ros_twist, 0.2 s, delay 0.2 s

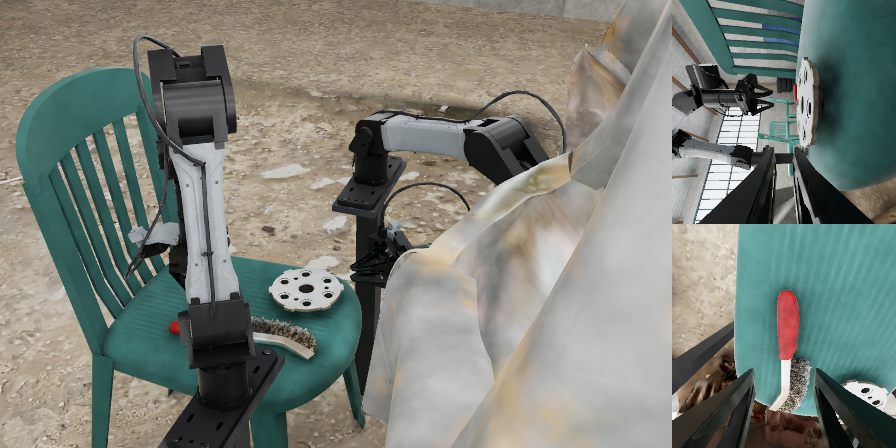R -157 -71 500, 0 -3 -100, -16 99 -3, 54. L 40 119 454, -80 -60 1, -1 1 -100, 18. Camera 415 -1039 1296, -29 80 -52, 94 34 0

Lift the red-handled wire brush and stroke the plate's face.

right_twist: {linear: {x: 0.001, y: 0.003, z: 0.001}, angular: {x: 0.00, y: 0.00, z: 0.00}}
right_gripper: {position: 0.054}
left_twist: {linear: {x: 0.001, y: -0.001, z: 0.002}, angular: {x: -0.01, y: -0.01, z: -0.01}}
left_gripper: {position: 0.019}
